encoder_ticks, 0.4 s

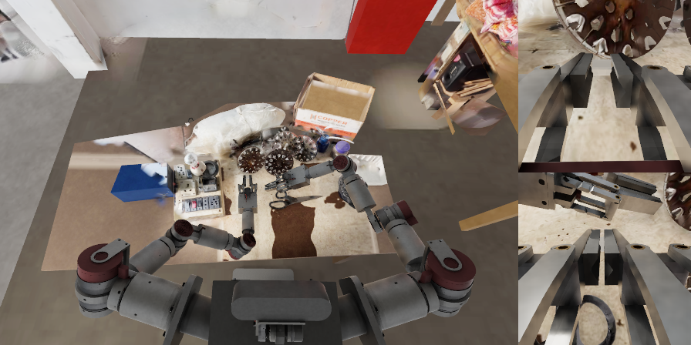R joints 150 -80 -110 -31 78 78 -77, 444 -12 57, -6 79 -61, 100 0 -10, 3. L joints 41 103 23 -52 4 85 -126, 504 87 23, 92 4 -39, 4 -100 0, 16. Camera -2 38 1191, 42 0 -91, 0 -100 1
3749,1137,800,1693,2936,2940,1170,3,2515,3222,2309,1453,2098,3019,611,16

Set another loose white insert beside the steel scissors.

3713,1165,822,1598,2924,2939,1304,0,2508,3201,2307,1393,2118,3026,626,14
